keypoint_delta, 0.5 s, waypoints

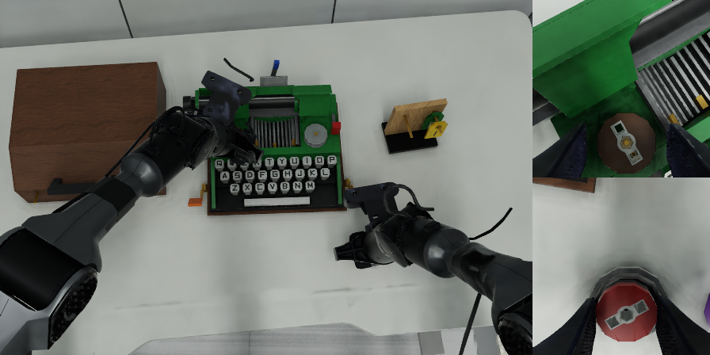R 172 923 240, -3 99 16, 98 0 20, 38. L -55 866 418, 24 86 45, 88 0 -47, 51. Camera 946, 0 93 37, 100 0 0

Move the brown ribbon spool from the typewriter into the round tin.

R500500500509500502491500498 L500503498503500499496500504
